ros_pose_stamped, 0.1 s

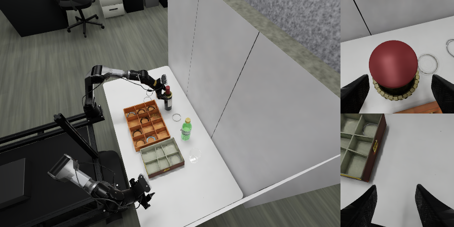R 213 -376 206, 58 16 -79, 26 -97 -1, 50. L 501 179 177, 56 -14 -82, -24 -97 0, 82. Camera 246 -579 1133, 20 52 -83, 93 -36 0
right_pose: {position: {x: 0.2132, y: -0.3764, z: 0.2059}, orientation: {x: -0.939, y: -0.124, z: -0.317, w: 0.045}}
right_gripper: {position: 0.0500}
left_pose: {position: {x: 0.5011, y: 0.1789, z: 0.1775}, orientation: {x: 0.946, y: -0.116, z: 0.300, w: 0.038}}
left_gripper: {position: 0.0819}

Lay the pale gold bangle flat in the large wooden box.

right_pose: {position: {x: 0.2132, y: -0.3765, z: 0.2058}, orientation: {x: -0.939, y: -0.124, z: -0.317, w: 0.045}}
right_gripper: {position: 0.0504}
left_pose: {position: {x: 0.5123, y: 0.1811, z: 0.1783}, orientation: {x: 0.943, y: -0.114, z: 0.310, w: 0.036}}
left_gripper: {position: 0.0816}
